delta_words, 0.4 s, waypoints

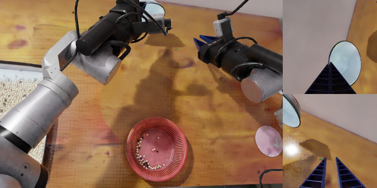R 312 589 415, -34 55 76, 87 -13 48, 23. L 114 516 456, 53 27 80, 30 83 -48, 2. Camera 699, 19 93 33, 98 -20 0

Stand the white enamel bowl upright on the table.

R right 49 down 47 away 16 tipnear 23 cw 18 tipright 2 open 1 L left 17 down 22 away 38 tipaway 7 cw 2 tipleft 29 close 2
